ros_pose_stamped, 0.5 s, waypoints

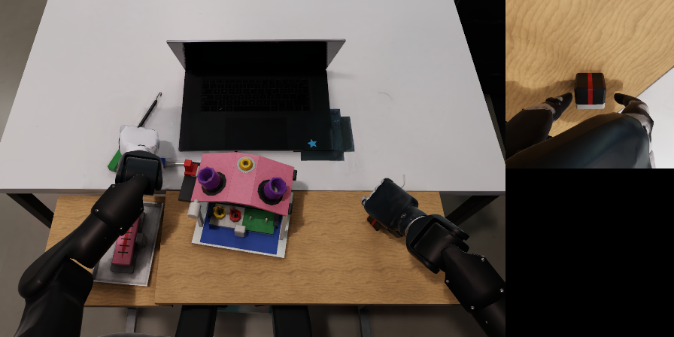R 485 -259 41, 18 -20 -96, 77 64 2, 48, tips 11 87 164, 12 154 178, -5 101 117, -19 108 113, -38 117 110. L 585 271 34, -1 21 -98, 100 4 0, 31, tips 11 103 158, 11 157 162, 26 112 111, 34 109 111, 57 108 108. Camera 133 -19 880, 47 4 -88, 9 -100 0
right_pose: {position: {x: 0.4851, y: -0.2593, z: 0.0408}, orientation: {x: 0.420, y: 0.898, z: -0.050, w: 0.126}}
right_gripper: {position: 0.0479}
right_thumb: {thumb_x: 0.0106, thumb_y: 0.0870, thumb_z: 0.1642}
right_index: {index_x: 0.0118, index_y: 0.1537, index_z: 0.1783}
right_middle: {middle_x: -0.0049, middle_y: 0.1006, middle_z: 0.1174}
right_ring: {ring_x: -0.0194, ring_y: 0.1085, ring_z: 0.1133}
right_little: {little_x: -0.0383, little_y: 0.1172, little_z: 0.1104}
left_pose: {position: {x: 0.5853, y: 0.2705, z: 0.0337}, orientation: {x: -0.690, y: -0.716, z: -0.073, w: 0.075}}
left_gripper: {position: 0.0306}
left_thumb: {thumb_x: 0.0106, thumb_y: 0.1026, thumb_z: 0.1581}
left_index: {index_x: 0.0113, index_y: 0.1573, index_z: 0.1619}
left_middle: {middle_x: 0.0258, middle_y: 0.1121, middle_z: 0.1109}
left_ring: {ring_x: 0.0342, ring_y: 0.1090, ring_z: 0.1109}
left_little: {little_x: 0.0574, little_y: 0.1079, little_z: 0.1076}

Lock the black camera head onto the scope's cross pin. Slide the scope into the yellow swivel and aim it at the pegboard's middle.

right_pose: {position: {x: 0.4814, y: -0.2592, z: 0.0218}, orientation: {x: 0.420, y: 0.898, z: -0.056, w: 0.119}}
right_gripper: {position: 0.0116}
right_thumb: {thumb_x: 0.0104, thumb_y: 0.0897, thumb_z: 0.1633}
right_index: {index_x: 0.0109, index_y: 0.1464, index_z: 0.1780}
right_ring: {ring_x: -0.0194, ring_y: 0.1085, ring_z: 0.1132}
left_pose: {position: {x: 0.5852, y: 0.2501, z: 0.0113}, orientation: {x: -0.692, y: -0.720, z: -0.038, w: 0.040}}
left_gripper: {position: 0.0000}
left_thumb: {thumb_x: 0.0109, thumb_y: 0.1050, thumb_z: 0.1575}
left_index: {index_x: 0.0115, index_y: 0.1510, index_z: 0.1607}
